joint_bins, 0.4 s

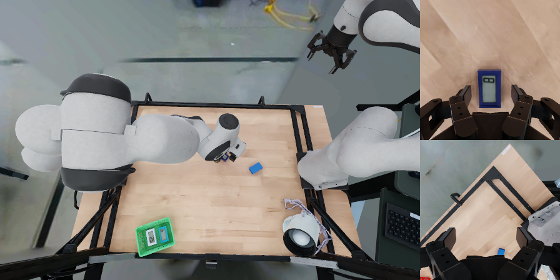R joints -37 -53 -27 -149 -22 99 38, 296 -375 397, 0 0 -100, -70 -71 0, 85. L joints -35 36 38 -131 -50 152 33, 74 -39 29, 0 0 -100, -82 57 0, 59. Camera -258 30 930, 41 -1 -91, 2 -100 2

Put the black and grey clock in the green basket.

128 128 128 128 128 128 128 255 130 130 126 129 126 129 129 177
